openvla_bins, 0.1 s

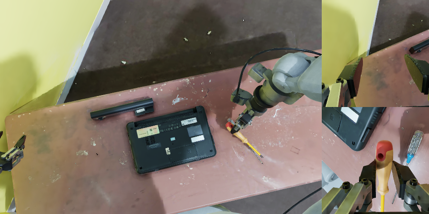R 230 70 1177, -30 54 79, 61 -53 59, 23. L -382 75 978, 11 -51 85, 99 15 -4, 56. Camera 1238, 0 -24 -97

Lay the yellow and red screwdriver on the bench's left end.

106 132 126 128 129 135 0 128 128 128 128 128 128 143
